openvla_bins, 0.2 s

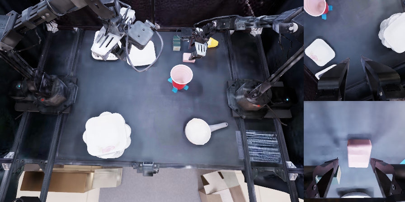R 200 -252 909, -35 29 89, -7 94 -33, 61. L -82 -142 532, 17 38 91, -48 84 -26, 20. Camera 805, -1 -35 -94

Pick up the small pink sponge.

128 130 133 128 128 128 255 128 128 128 128 128 128 81
